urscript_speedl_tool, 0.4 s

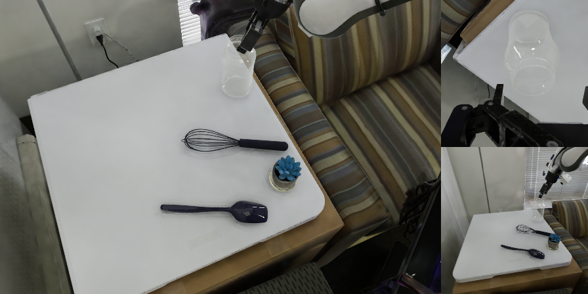R 61 668 647, -32 94 12, -33 1 -94, 88. Camera 875, 0 88 48, 100 0 0

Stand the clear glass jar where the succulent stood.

speedl(in_tool([0.001, 0.001, 0.000, 0.00, 0.00, 0.00]), a=5)
rq_move(0)
